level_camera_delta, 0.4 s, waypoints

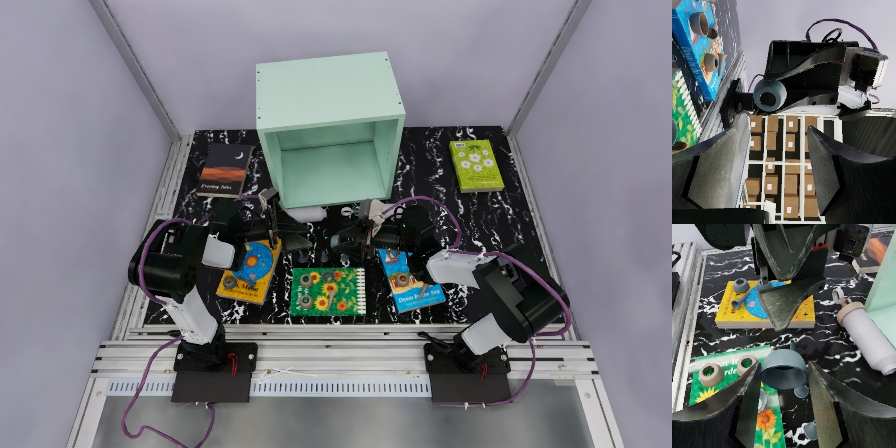R -13 790 418, -98 6 17, 17 3 98, 37. L -95 795 433, 99 3 16, 2 -100 5, 58. Camera 957, -2 86 51, 100 2 0

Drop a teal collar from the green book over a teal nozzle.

R499484501504500505487 L517490504504495499501
